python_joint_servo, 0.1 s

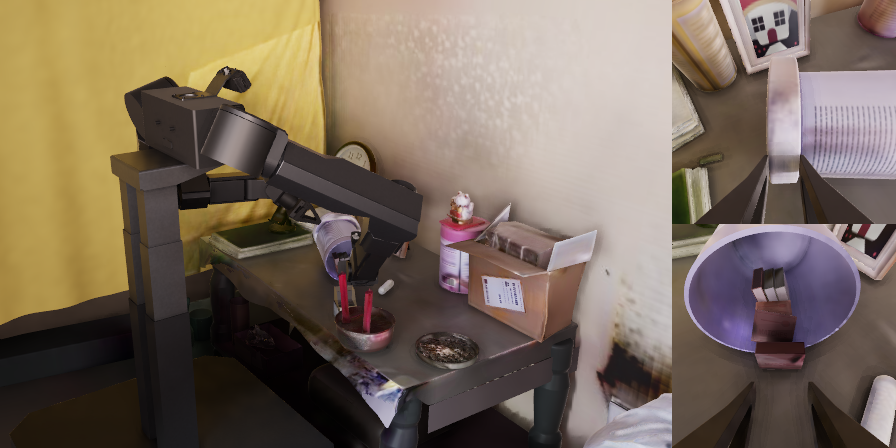R joints -60 17 121 -71 -76 -7 -15, 456 35 47, 43 76 -49, 87 -49 0, 40. L joints 17 -38 -22 83 40 -13 -37, 506 287 125, 70 -32 -64, -42 -91 0, 24. Camera -668 -1435 870, 55 76 -34, 81 -59 0
right.servo_j([-1.055, 0.301, 2.114, -1.242, -1.327, -0.130, -0.262])
right.gripper.move(0.040)
left.servo_j([0.291, -0.656, -0.379, 1.443, 0.695, -0.221, -0.649])
left.gripper.move(0.024)

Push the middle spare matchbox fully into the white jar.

right.servo_j([-1.041, 0.275, 2.110, -1.215, -1.337, -0.140, -0.264])
right.gripper.move(0.068)
left.gripper.move(0.000)
